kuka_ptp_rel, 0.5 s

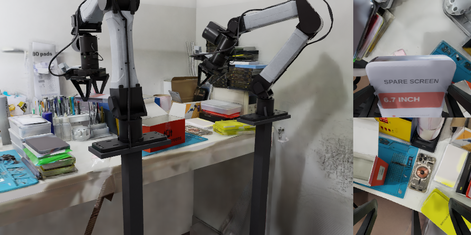R joints 25 54 40 -46 1 3, 216 -181 224, 46 20 -87, 37 -93 -1, 97. L joints -3 96 73 -67 0 -40, 295 262 202, -1 -1 -100, 61 -80 0, 89. Camera -758 692 375, 78 -58 -22, -60 -80 0

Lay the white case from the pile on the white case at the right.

R: PTP_REL {A1 6.40, A2 -1.09, A3 -2.47, A4 4.21, A5 -0.63, A6 -1.31}
R: GRIP(98.1)
L: PTP_REL {A1 -10.35, A2 2.24, A3 2.33, A4 -0.02, A5 0.04, A6 -11.22}
L: GRIP(76.0)
